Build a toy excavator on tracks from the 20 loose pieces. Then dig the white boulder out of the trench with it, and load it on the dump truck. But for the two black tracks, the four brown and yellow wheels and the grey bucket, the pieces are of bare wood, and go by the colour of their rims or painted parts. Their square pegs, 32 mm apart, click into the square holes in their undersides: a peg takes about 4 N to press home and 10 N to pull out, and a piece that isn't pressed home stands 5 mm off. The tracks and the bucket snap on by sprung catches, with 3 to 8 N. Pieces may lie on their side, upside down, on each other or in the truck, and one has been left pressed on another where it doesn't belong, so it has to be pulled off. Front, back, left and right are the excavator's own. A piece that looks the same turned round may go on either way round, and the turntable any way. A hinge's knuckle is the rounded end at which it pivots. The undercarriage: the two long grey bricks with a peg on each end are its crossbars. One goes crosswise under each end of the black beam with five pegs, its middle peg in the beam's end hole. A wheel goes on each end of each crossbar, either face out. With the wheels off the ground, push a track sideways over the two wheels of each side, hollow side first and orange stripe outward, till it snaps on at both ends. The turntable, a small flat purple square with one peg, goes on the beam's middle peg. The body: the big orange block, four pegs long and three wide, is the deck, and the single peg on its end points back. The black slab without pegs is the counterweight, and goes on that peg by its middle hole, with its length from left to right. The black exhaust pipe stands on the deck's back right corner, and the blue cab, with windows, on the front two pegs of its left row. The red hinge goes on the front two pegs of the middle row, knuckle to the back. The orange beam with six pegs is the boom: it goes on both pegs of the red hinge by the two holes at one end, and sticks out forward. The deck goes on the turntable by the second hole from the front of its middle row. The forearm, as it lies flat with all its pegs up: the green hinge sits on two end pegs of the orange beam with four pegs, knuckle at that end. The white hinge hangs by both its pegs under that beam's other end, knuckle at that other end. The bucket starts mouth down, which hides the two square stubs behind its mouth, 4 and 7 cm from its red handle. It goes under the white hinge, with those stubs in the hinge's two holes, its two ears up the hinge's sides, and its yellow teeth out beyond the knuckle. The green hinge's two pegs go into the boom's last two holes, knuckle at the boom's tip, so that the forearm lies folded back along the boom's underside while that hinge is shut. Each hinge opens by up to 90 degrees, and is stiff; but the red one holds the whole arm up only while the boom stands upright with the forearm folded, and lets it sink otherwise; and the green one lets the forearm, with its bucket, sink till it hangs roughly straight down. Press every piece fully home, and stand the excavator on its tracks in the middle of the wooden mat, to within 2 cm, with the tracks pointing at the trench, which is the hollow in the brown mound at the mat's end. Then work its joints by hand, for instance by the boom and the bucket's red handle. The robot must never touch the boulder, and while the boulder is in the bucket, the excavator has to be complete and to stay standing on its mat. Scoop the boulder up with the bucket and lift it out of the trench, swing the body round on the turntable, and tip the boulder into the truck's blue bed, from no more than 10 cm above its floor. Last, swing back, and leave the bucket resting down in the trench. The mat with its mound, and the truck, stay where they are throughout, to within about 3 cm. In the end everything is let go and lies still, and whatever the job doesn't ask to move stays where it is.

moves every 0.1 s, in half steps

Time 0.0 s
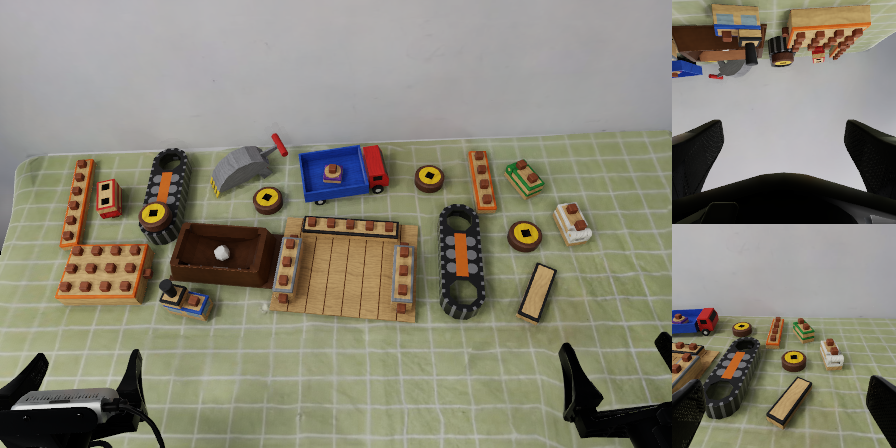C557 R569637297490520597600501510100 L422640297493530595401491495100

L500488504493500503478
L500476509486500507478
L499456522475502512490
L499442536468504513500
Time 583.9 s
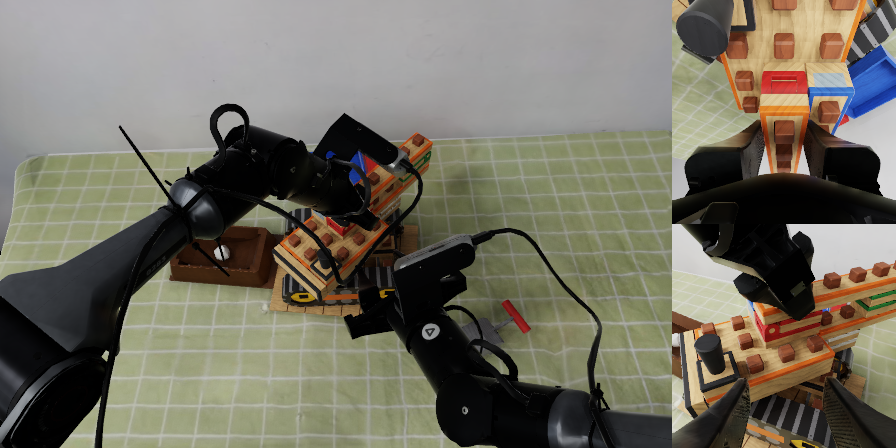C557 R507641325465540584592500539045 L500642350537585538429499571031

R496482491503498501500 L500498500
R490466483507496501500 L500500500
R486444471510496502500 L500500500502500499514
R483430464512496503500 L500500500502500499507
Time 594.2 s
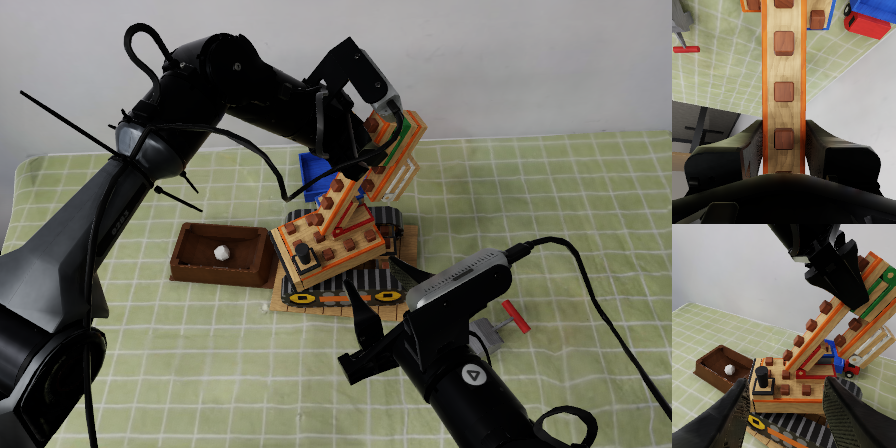C557 R503614308454527585588499548045 L506615350562574525461502592031

L493492499
L493492499
L493492499
L496494500
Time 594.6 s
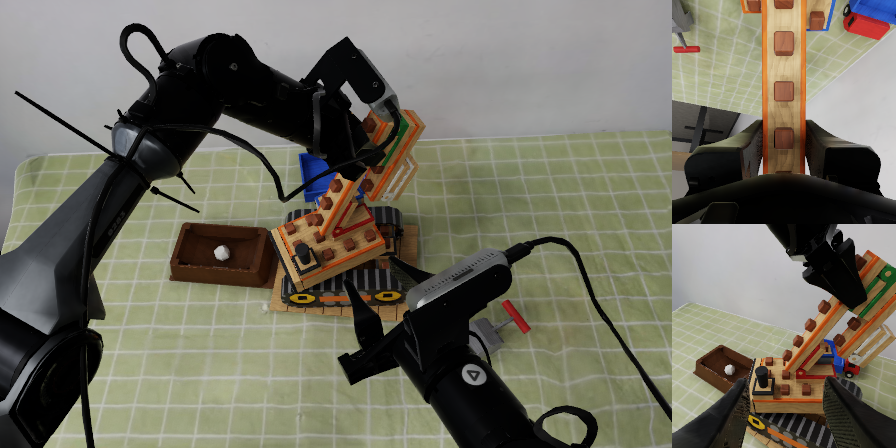C557 R503614308454527585588499548045 L506615350562574525460502592031

L497494499
L498494501
L500496500
hold
L500496500
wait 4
L499498498502500499490
L497500499503502496490
L494500496504504494490
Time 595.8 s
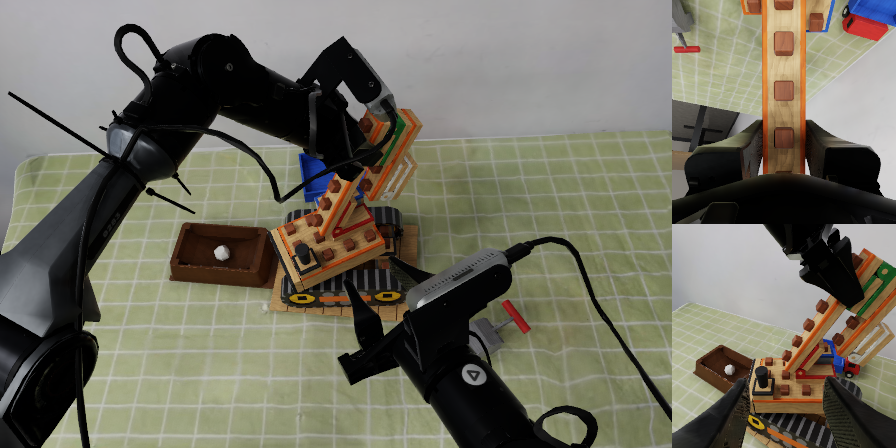C557 R503614308454527585588499548045 L505615350563574526460502592031

L494500496505504491490
L490502493506506489490
L489502492505508487490
L488502493506510484490
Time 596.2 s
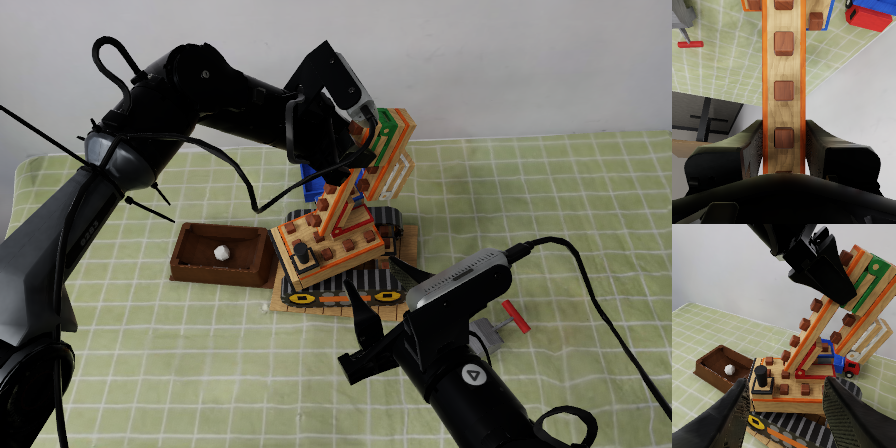C557 R503614308454527585588499548045 L503614349567569526462502593031

L488504493506512484490
L485504492506510484490
L485506492506510484490
L486506493506508484490
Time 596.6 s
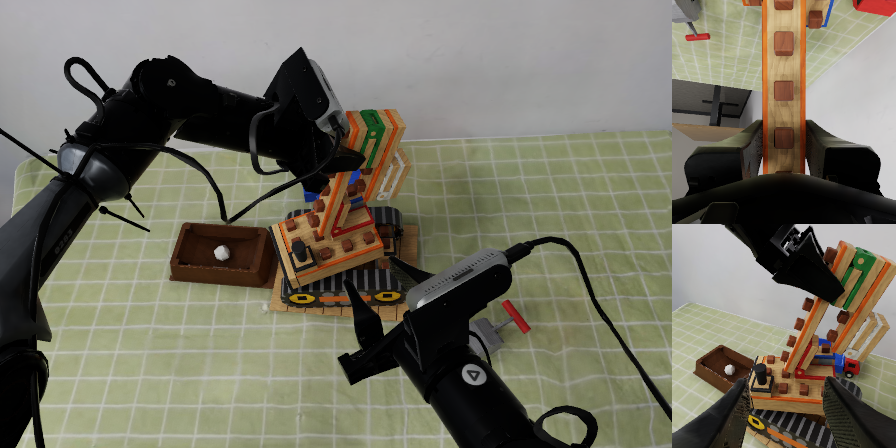C557 R503614308454527585588499548045 L500613347576561524469501595031

L484506494506508484490
L484506494503504483490
L483506497503502483490
L483508497503502483490
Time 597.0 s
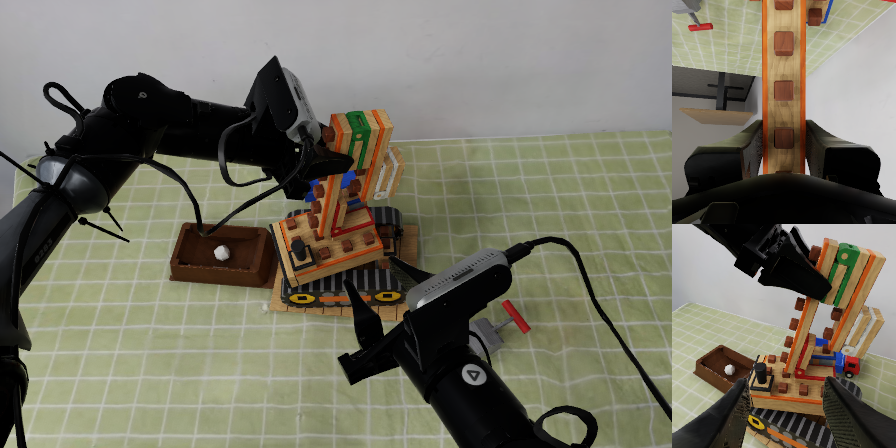C557 R503614308454527585588499548045 L497612346582552524471501596031

L482508495504502485490
L482508495506500484490
L482510495505500482490
L482510495505500482490
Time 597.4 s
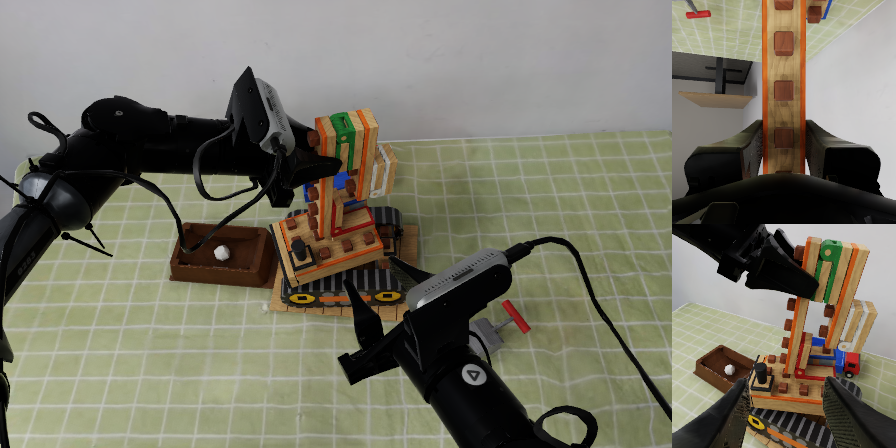C557 R503614308454527585588499548045 L494612345586543526470502595031

L483510497505500482490
L481512498506502484490
L480512496506502484490
L480512496506502484490
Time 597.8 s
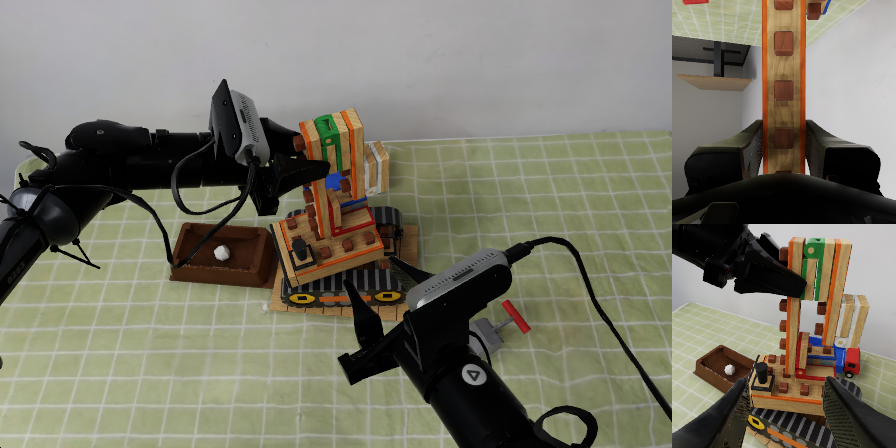C557 R503614308454527585588499548045 L491612344590534527470502595031

L480512496506502484490
L480514496506502484490
L480514496506500484490
L485514496505500487490
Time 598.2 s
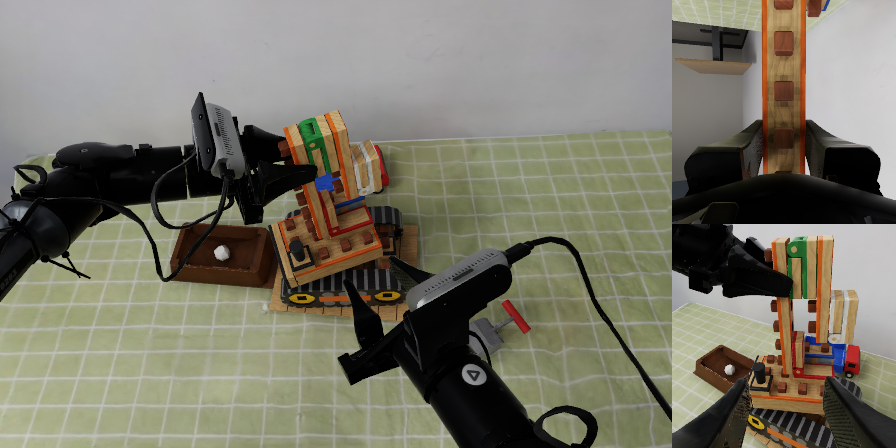C557 R503614308454527585588499548045 L487612343593525528470502595031

L488516497505500487490
L490516498502502490490
L493518499503502492490
L498518501499502498490
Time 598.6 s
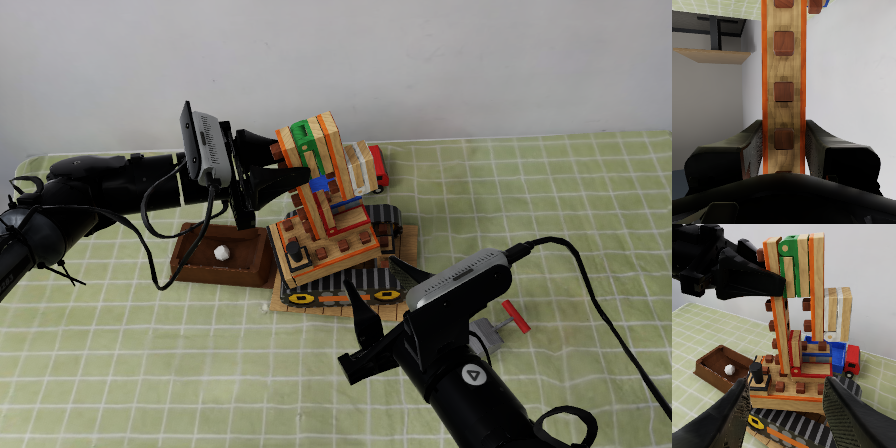C557 R503614308454527585588499548045 L486611342594520529470501595031

L504516503499502503490
L510514507497500508490
L515510508494500511490
L515510508494500511490
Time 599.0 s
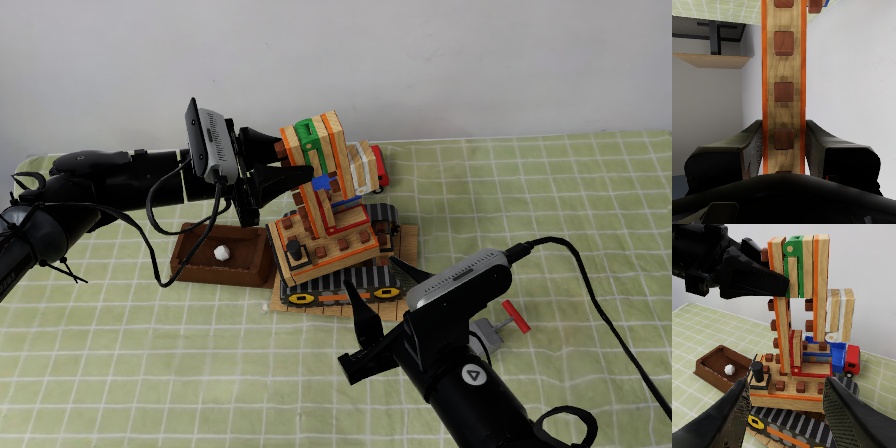C557 R503614308454527585588499548045 L487612343593524529470500595031

L513506505494502511490
L510506502496502506490
L507506501
L507506501
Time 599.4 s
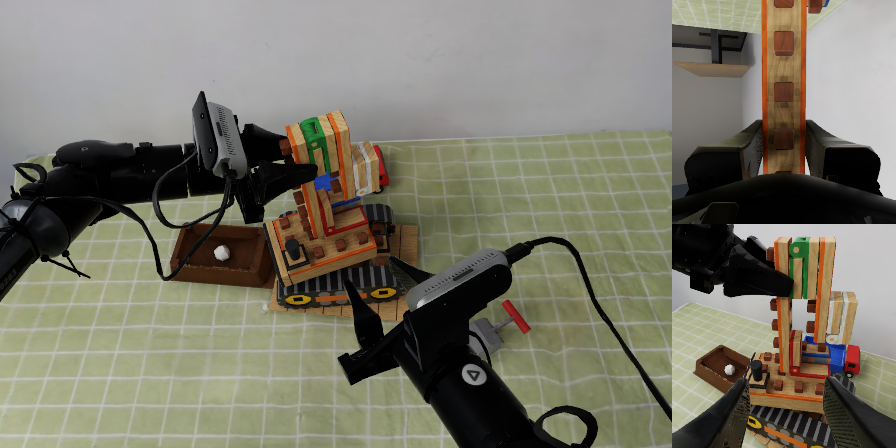C557 R503614308454527585588499548045 L488612344592527529470500595031

L505506502
L504506500
L504506500
L504506500
L503504501
L503504501
L503504501
L503504501
L503504501
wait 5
R490488502503496505500 L500502500498500501518
R480474505503490512500 L500502500498500501518
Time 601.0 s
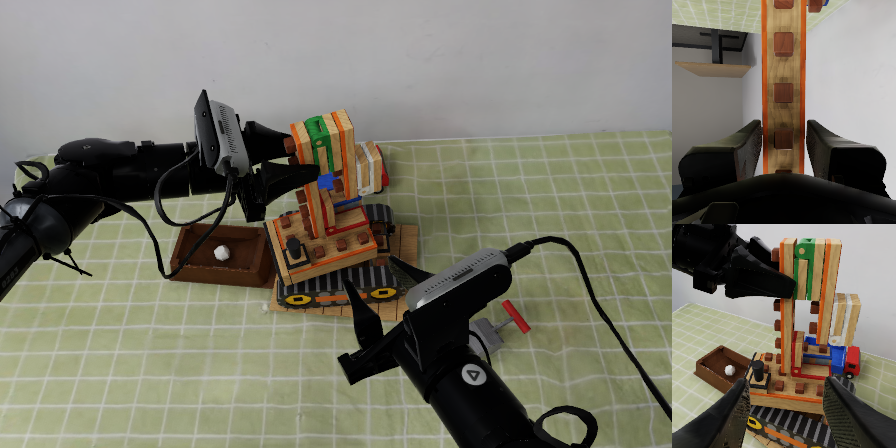C557 R503613309454526584588499548045 L488612344592527528470500596042

R463454506505480520500 L495502498498500501511
R452438505507472525500 L489500496
R448432502507466525500 L480498494
R448432498506462522500 L473496490
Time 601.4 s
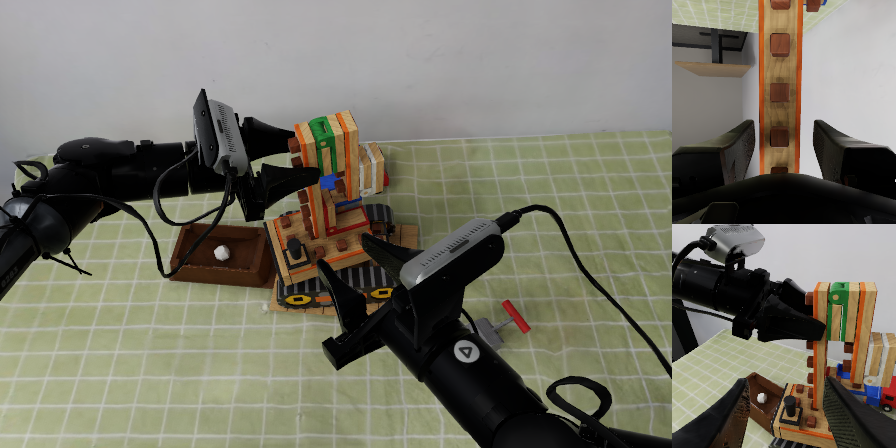C557 R496604310439516578579509560045 L487611344592527529470501595047

R458446495503460512500 L465492486
R468458493500460504500 L459490479
R486482498497466493500 L451490481499498503500
R501500502492472484500 L448490482499496503500
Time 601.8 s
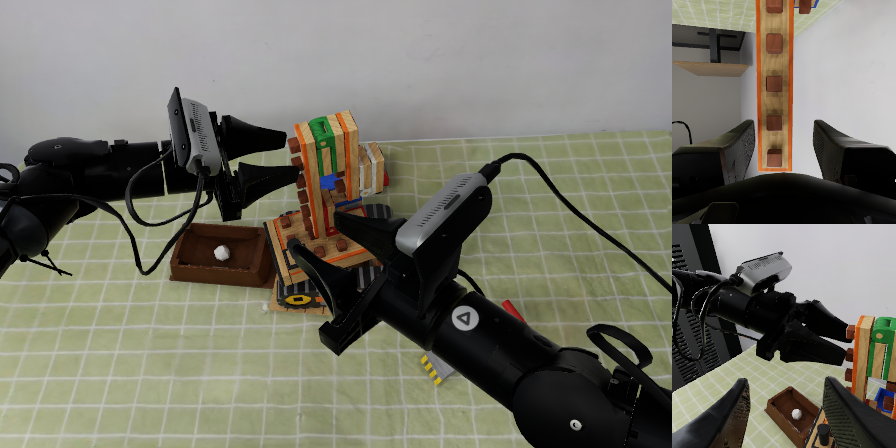C557 R491597310425514564566511575045 L481609343591527530469500595047

R524522513487484473500 L459504477491490509500
R543536522484492466500 L472516469484484512500
R559542528481504465500 L491532451474478515500
R569544530481510465500 L504542443468474517500
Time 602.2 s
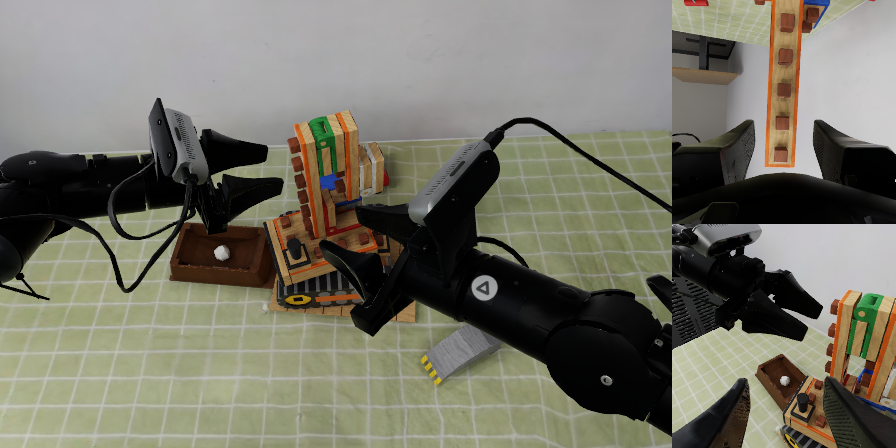C557 R498602314426532559564506577045 L478611338587535535460506592047

R553534524485512474500 L506536455475480514500
R558530526488514475500 L506536462479476512500
R566530529489518476500 L508542465481470511500
R558524524491516480500 L504536471485474509500
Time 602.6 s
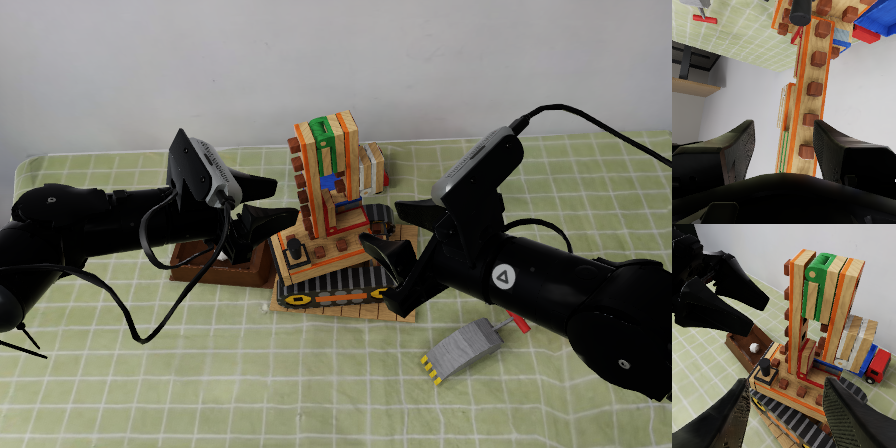C557 R508607318436546562570501571045 L480617332580544541449514585047

R535514514494510487500 L503540479488468508500
R516506506496506495500 L502544481490462507500
R508502503 L497552484494454507495
R505500502 L488554488496450506495
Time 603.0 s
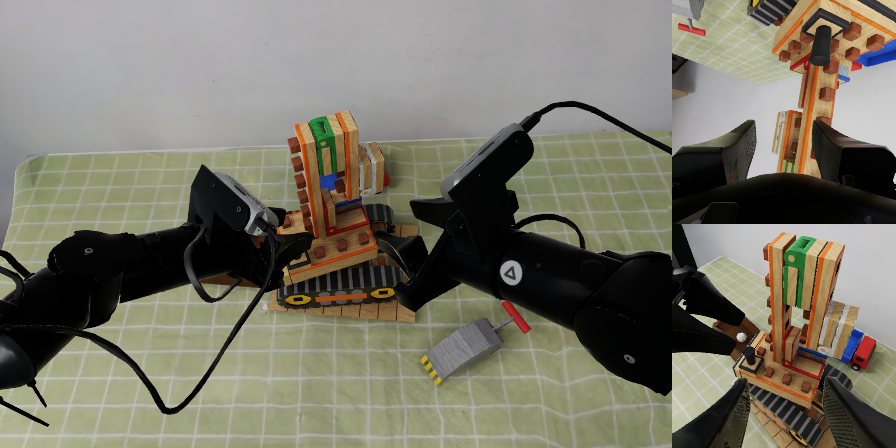C557 R511608319440549563572500569045 L483623328571550550436516575045

R505500502 L474554488499448507500
R505500502 L464554488500448509500
L452554487503448512500
L442552485504450514500
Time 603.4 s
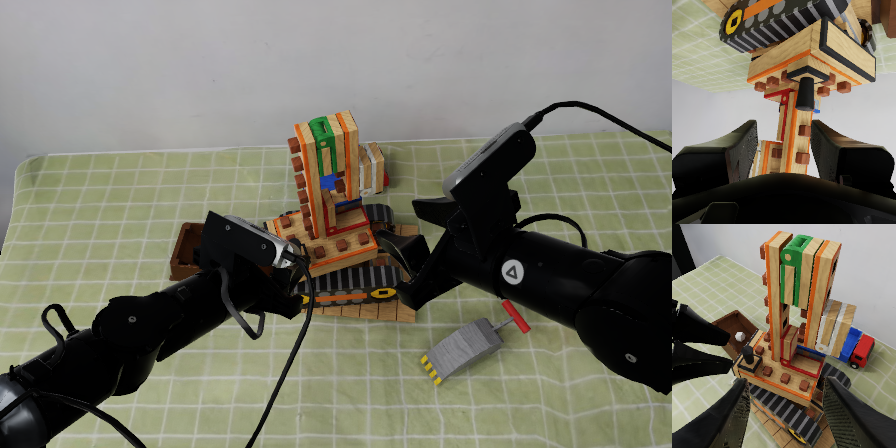C557 R511608319440550563573500569045 L479635325549554568416510553043

L433548485507450514500
L430546486509452515500
L435534493516454515500
L442522498524456513500
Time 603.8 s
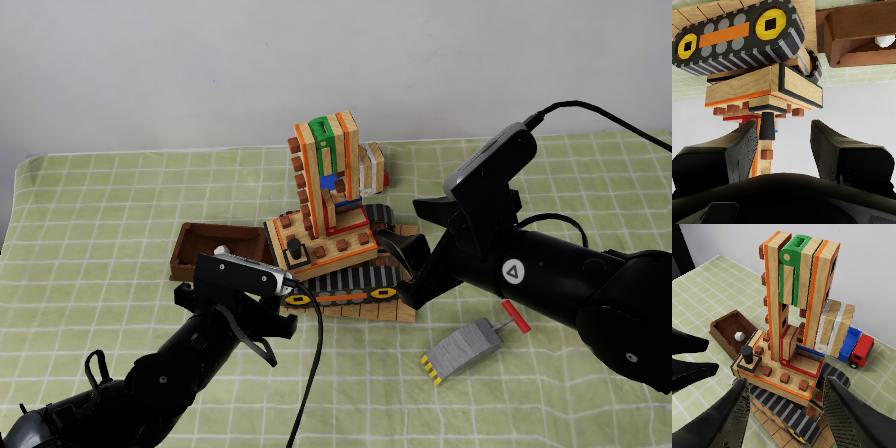C557 R511608319441550563573500568045 L470642322526554580405501530043

L477508508531468505500
L505496515537478498500
L516488515531490495500
L520486510525498493500
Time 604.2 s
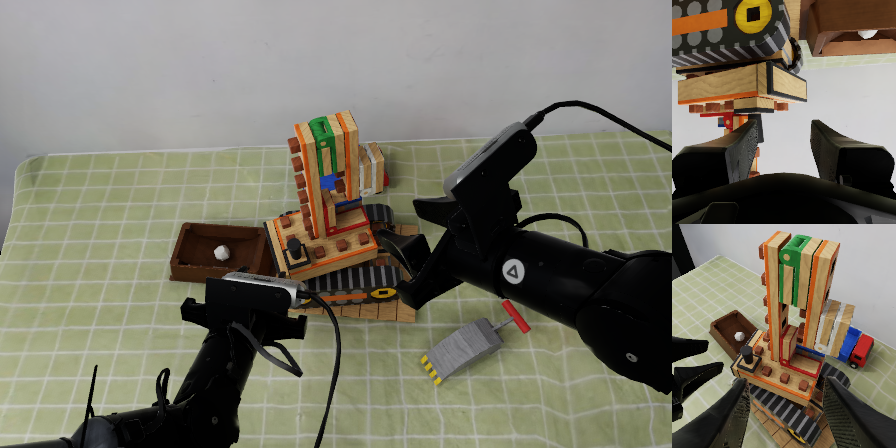C557 R511608319441550563573500568045 L471643323515541590402497518043

L520488504519502493500
L521490501516504492500
L518490500515504495500
L515490500514504496500
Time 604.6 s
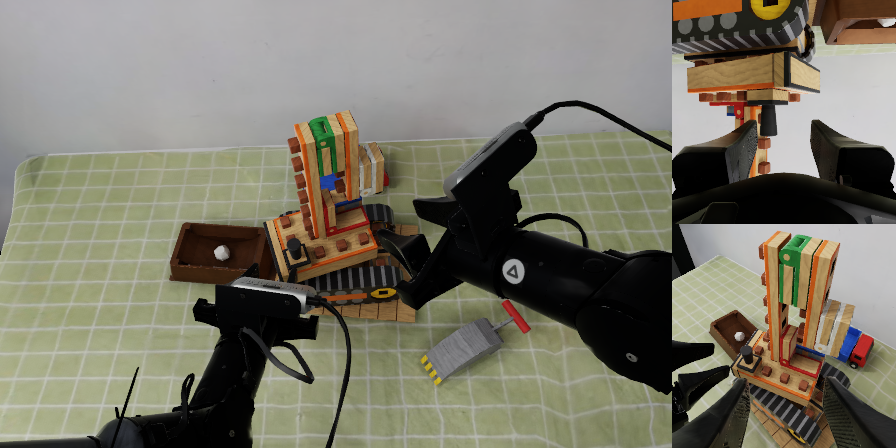C557 R511608319441550563573500568045 L474642324517534592402500519043

L515492500514504496500
L513492500512504497500
L513492500512504497500
L509492500510504498500
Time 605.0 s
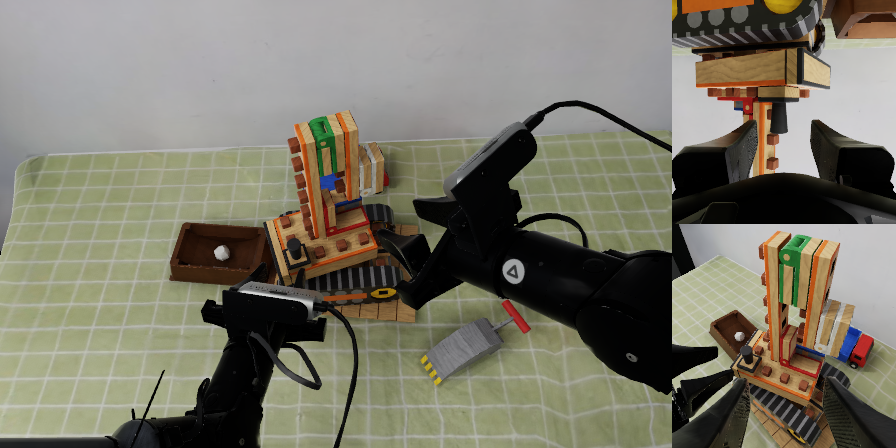C557 R511608319441550563573500568045 L477642324519530593402501520043

L504492500508502498500
L501492502506502499500
L498494501
L498494501
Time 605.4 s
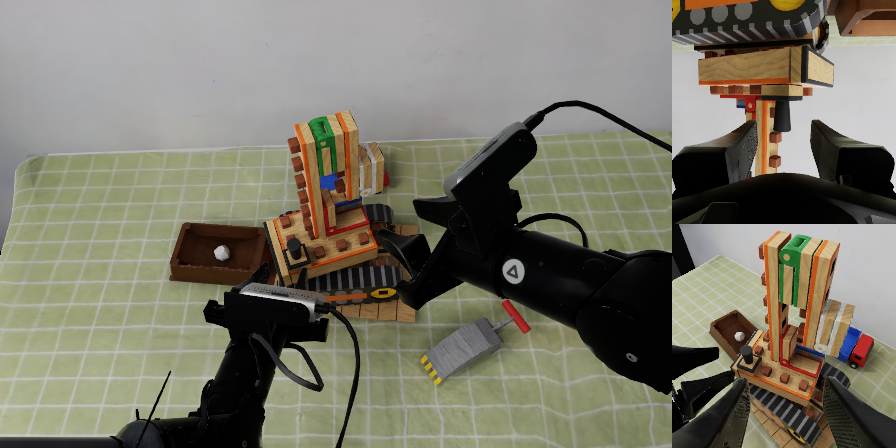C557 R511608319441550563573500568045 L477641324520528594402501520043

L498494501
L498496501
hold
hold
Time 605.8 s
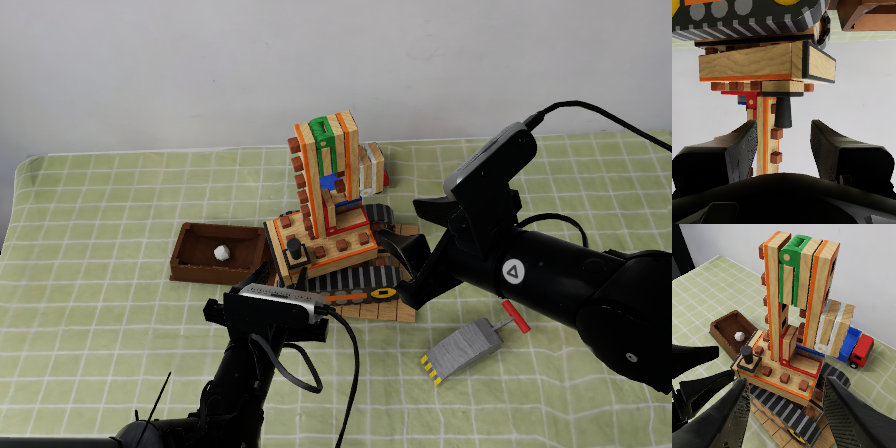C557 R511608319441550563573500568045 L478641324521527594402501521043

hold
hold
L500506518
L504510531
L507510539
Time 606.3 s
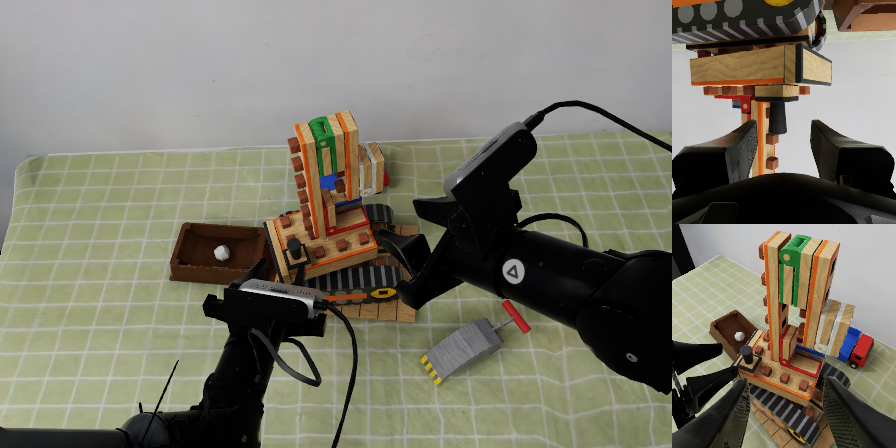C557 R511608319441550563573500568045 L477642327520526594402499520043

L513506527
L514504525
L512504521
L512504521
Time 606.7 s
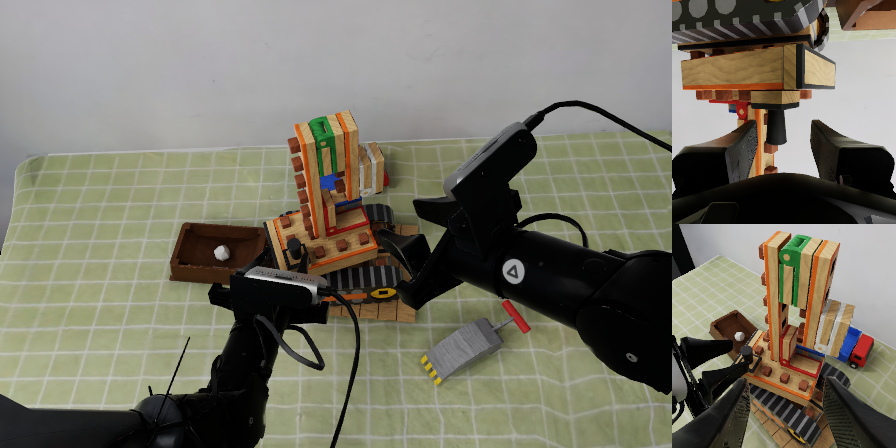C557 R511608319441550563573500568045 L478643330520526594402499521043

L514502520
L511502515
L511502515
L509502515
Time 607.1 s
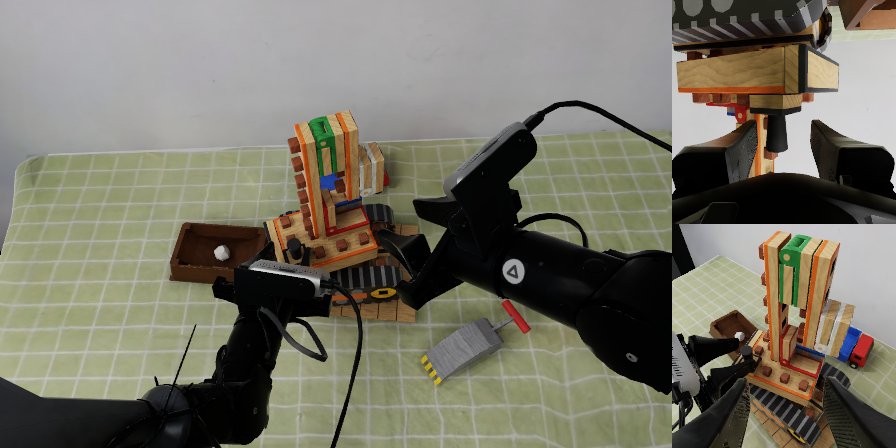C557 R511608319441550563573500568045 L478644333520526594402499521043

L509502515
L510500511
L509500505
L508498503
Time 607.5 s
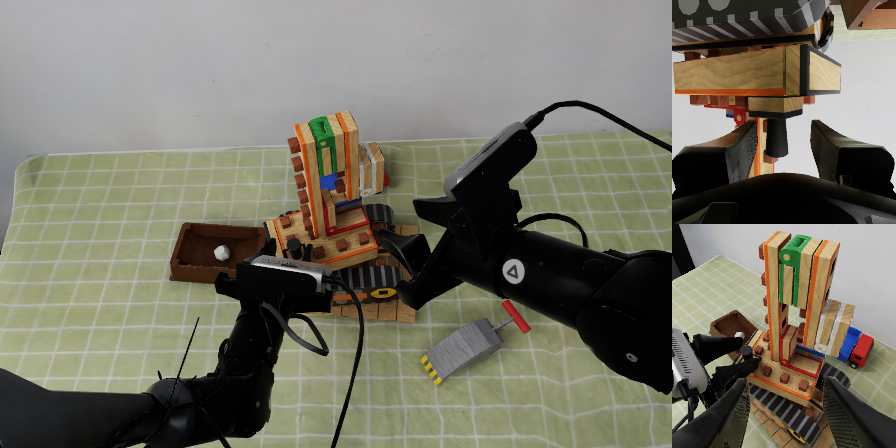C557 R511608319441550563573500568045 L479644334520526594402500521043

L508498503
L506498504
L505500502
hold
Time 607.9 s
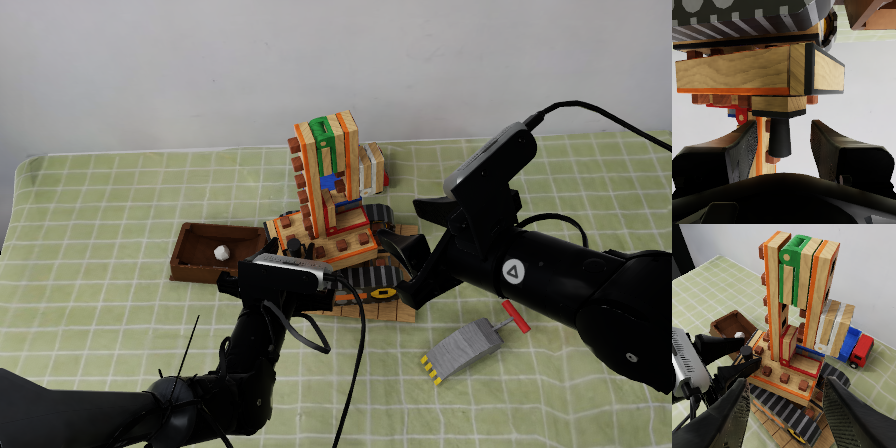C557 R511608319441550563573500568045 L479644334521527594402500521043

L503500501499502498495
L500500500500502500495
L500500500500502500495
L500500500500500500495
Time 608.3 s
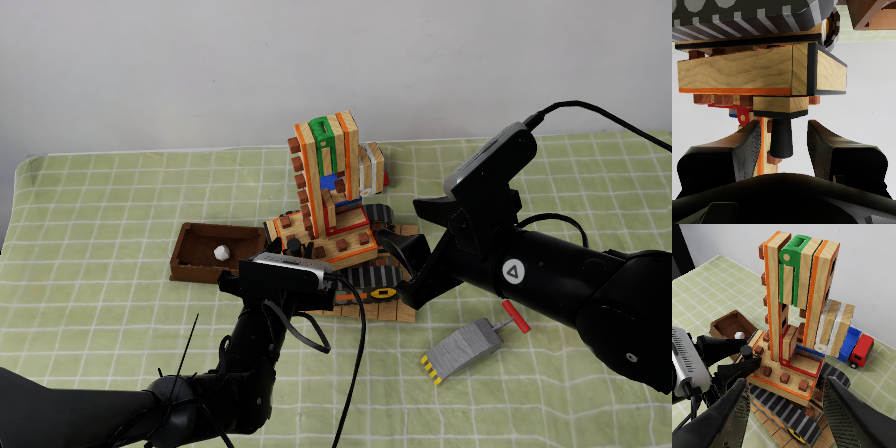C557 R511608319441550563573500568045 L480644335521527594402501522036

L497500499500500500495
L497500499500500500495
L497500499500500500495
L499500498500500500495
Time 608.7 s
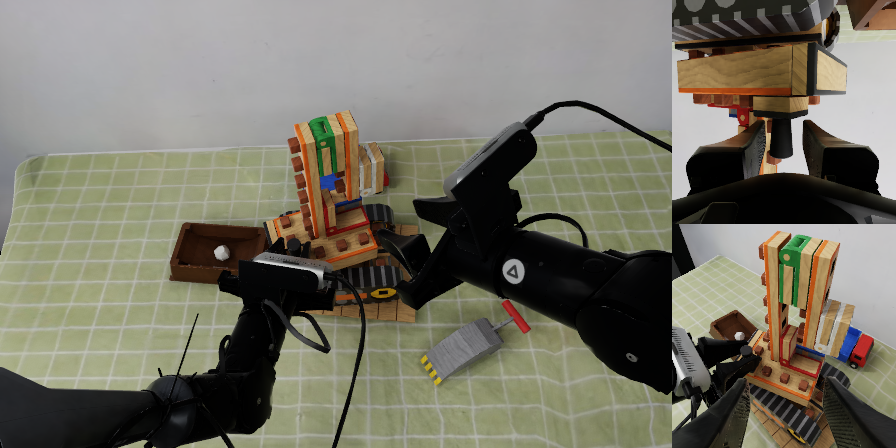C557 R511608319441550563573500568045 L480644335521527594402501522029

L499500498500500500495
L499500498500500500495
L497500499500500500495
L497500499500500500495
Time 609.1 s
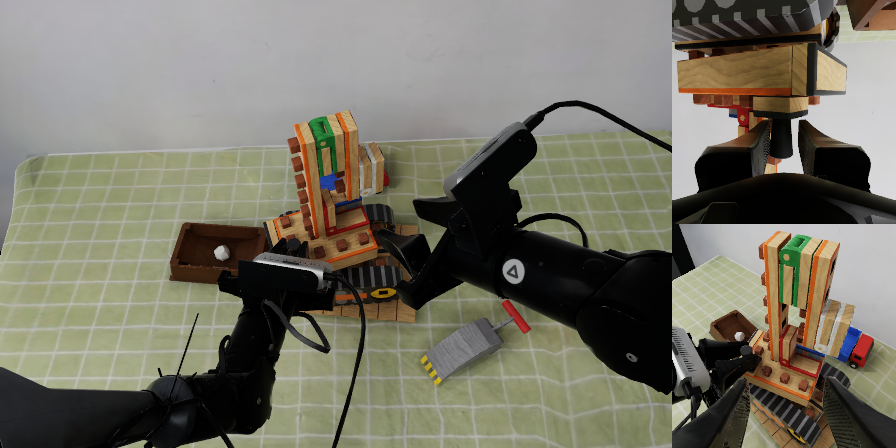C557 R511608319441550563573500568045 L480644334522527594402501522022

L500500500500500500495
L500500500500500500495
L500498500500500500495
L500498500500500500495
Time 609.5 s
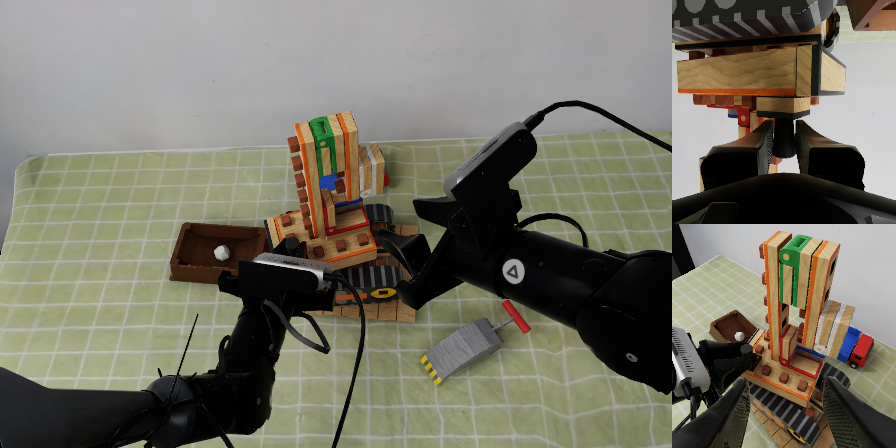C557 R511608319441550563573500568045 L480644334522527594402501522018

L500500500500500500495
L500500500500500500495
L500500500500500500509
hold
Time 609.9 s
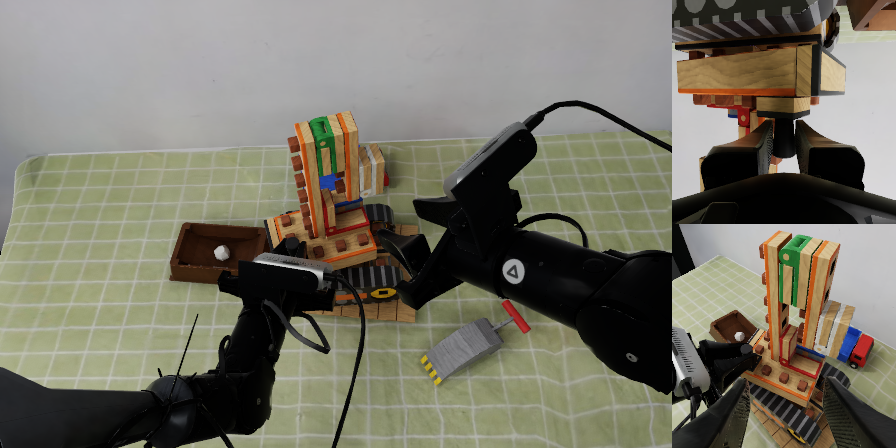C557 R511608319441550563573500568045 L480644334522527594402501522017

hold
hold
L498498501500502500500
L497498504500506500500
L493500508500510500500
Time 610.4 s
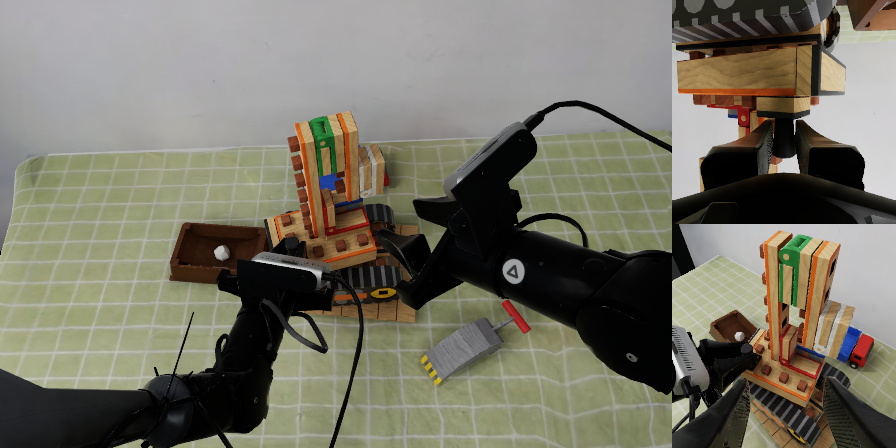C557 R511608319441550563573500568045 L479644335523527593403501524018

L493500512500514500500
L489498518500520500500
L487498524500524500500
L488498526500528500500
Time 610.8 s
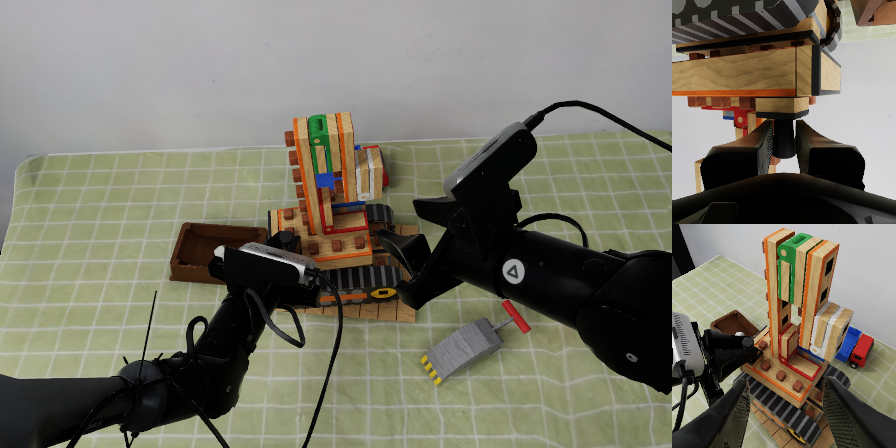C557 R511608319441550563573500568045 L477644338534528590406501535018

L490498527500530500500
L493498528502530499500
L496496529502530499500
L499496531501530497500
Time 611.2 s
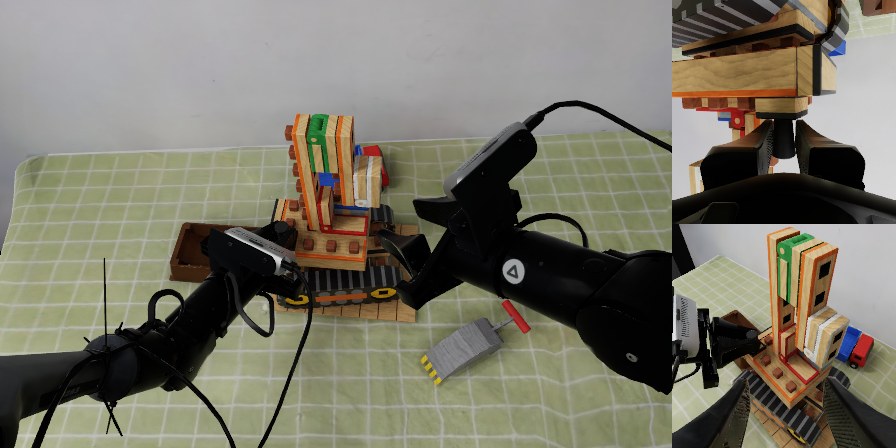C557 R511608319441550563573500568045 L476644341549528582414500551018

L498496534501528497500
L501496535501528497500
L504496536501528497500
L508494536501528497500
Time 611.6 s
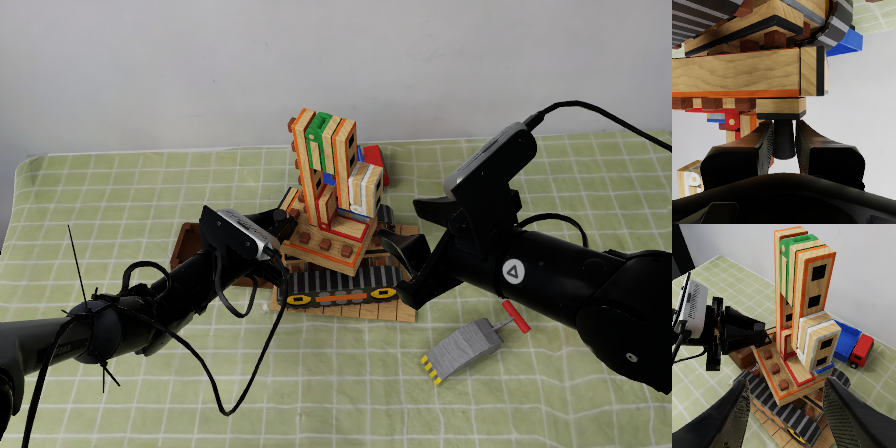C557 R511608319441550563573500568045 L476644346562528573424500564018

L510494535501530497500
L510494531501526497500
L509494524501522497500
L508496518500516496500
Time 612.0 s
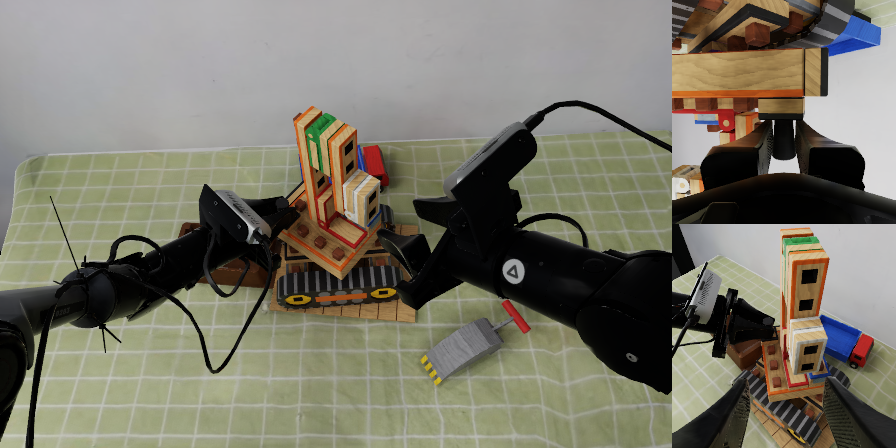C557 R511608319441550563573500568045 L476644350571529565432500574018

L508494516500512496500
L508494512500508496525
L506496508500504496525
L505496506501502497513
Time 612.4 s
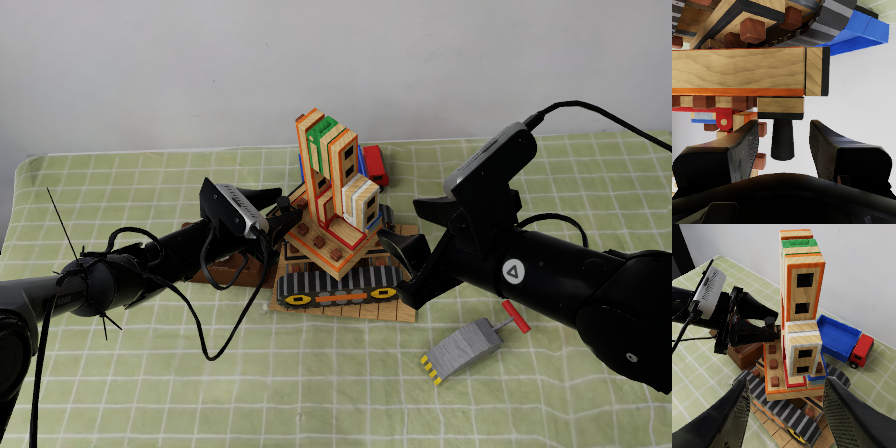C557 R511608319441550563573500568045 L477644352574529561436501577041

L503496505
L503496505
L503496505
L499496503
L495494498
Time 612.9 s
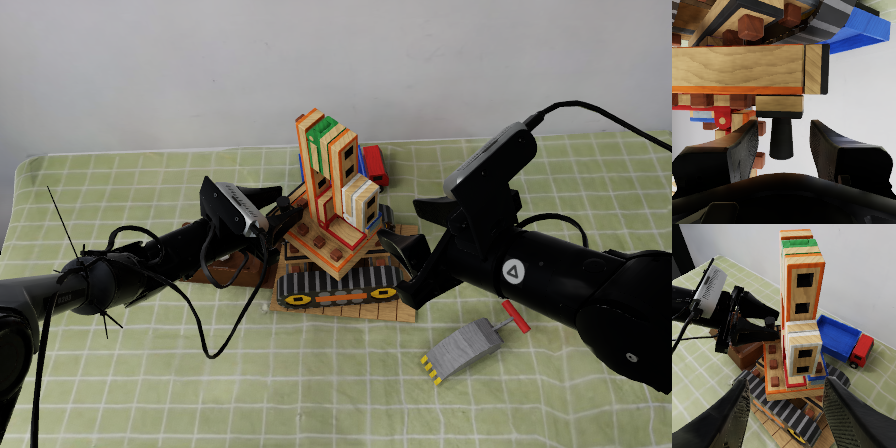C557 R511608319441550563573500568045 L477644352574528561436501577042

L487494491
L484494485
L486492484
L488492484
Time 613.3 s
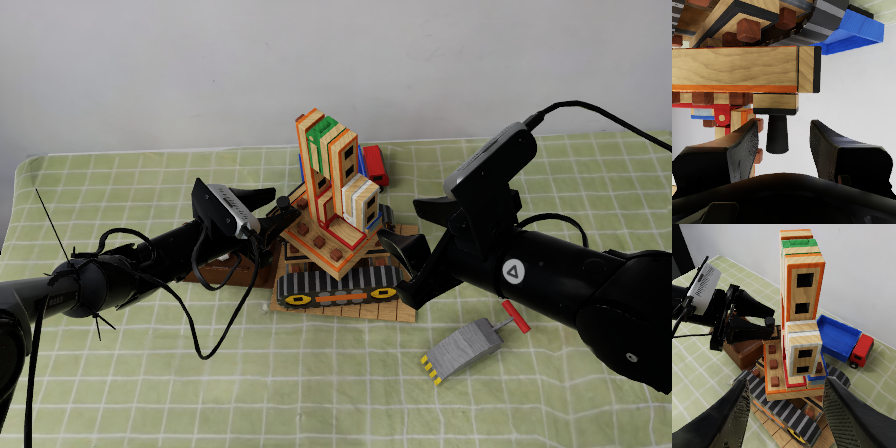C557 R511608319441550563573500568045 L475644351574528561436501577042

L488490484
L488490484
L487492482
L490492483
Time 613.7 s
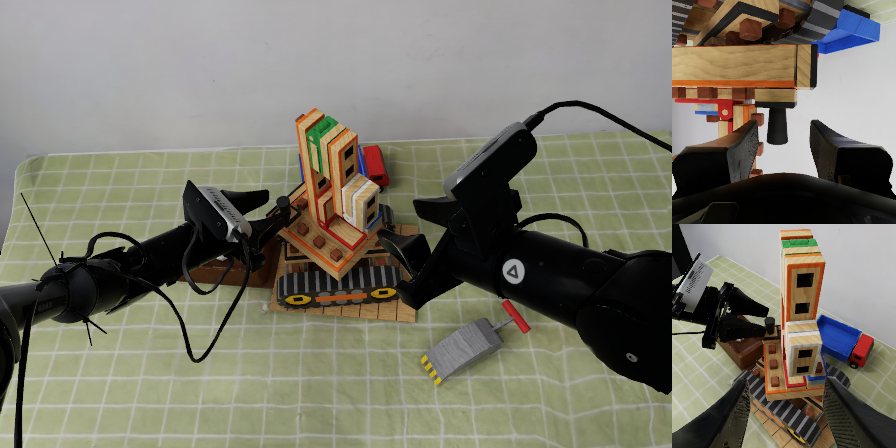C557 R511608319441550563573500568045 L473643349574528561436501577042

L494494487
L498494490
L498496492
L499496494
L499496494
L499496494
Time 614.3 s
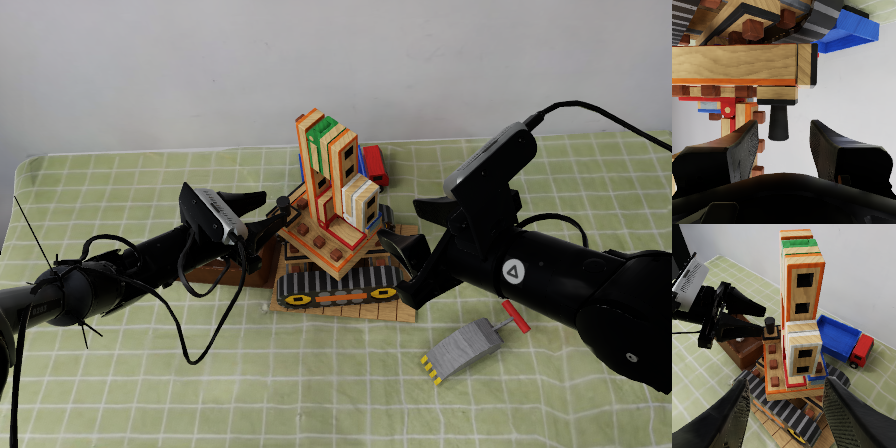C557 R511608319441550563573500568045 L472642349574528561436501577042

L500498496
hold
hold
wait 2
L486494489
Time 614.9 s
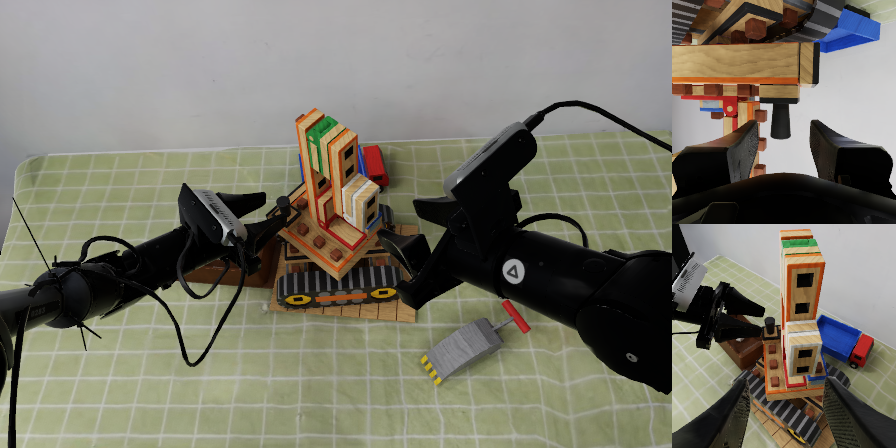C557 R511608319441550563573500568045 L472642348574527561436501577042

L474490477
L493464479505496497500
L518440487509490496500
L541442494508488494512
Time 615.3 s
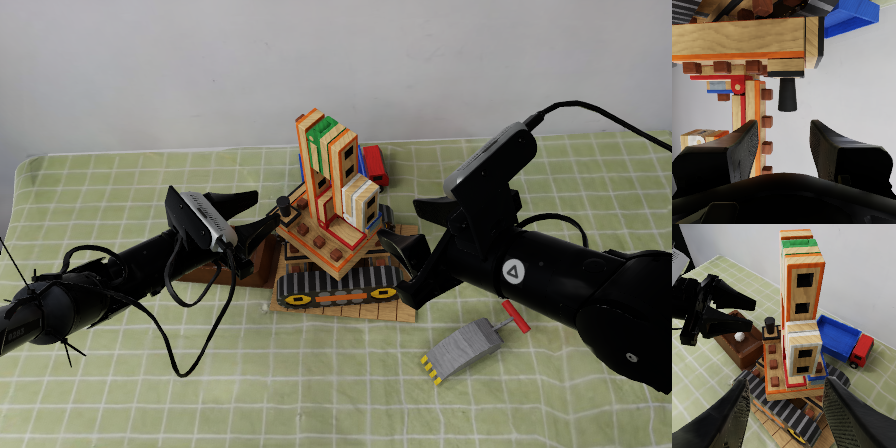C557 R511608319441550563573500568045 L472635345574524563435499576045

L545462497505486491512
L539482499503486492505
L529490500502488495500
L522502501502490499500
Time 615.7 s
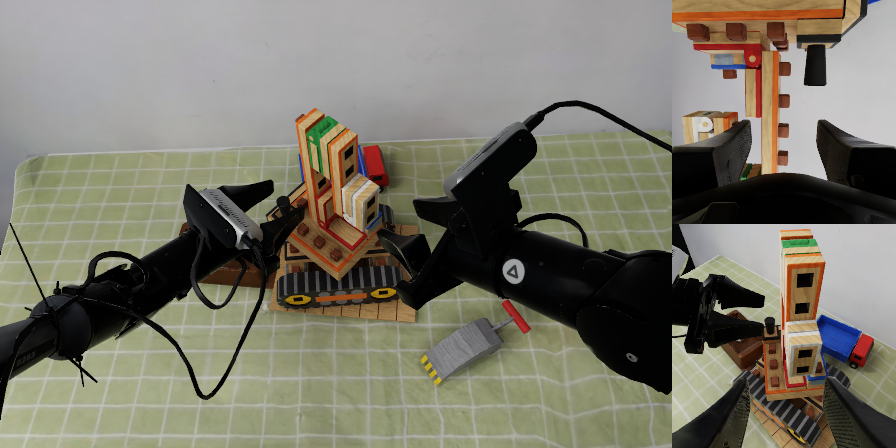C557 R511608319441550563573500568045 L479630344571518568431500572053

L517512499500492500500
L513518499499492503500
L511520499499492503500
L511522499496494502500
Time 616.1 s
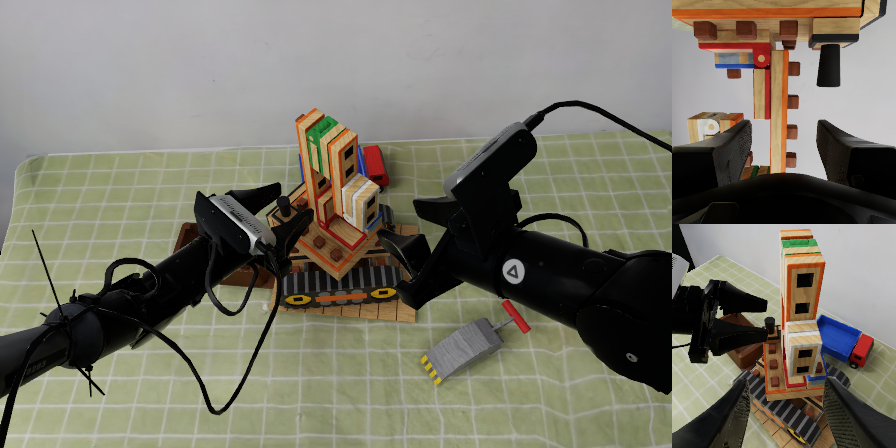C557 R511608319441550563573500568045 L481631343569517570429500570053

L511526499496494502500
L511528499496494502500
L507524501496496502500
L504516503
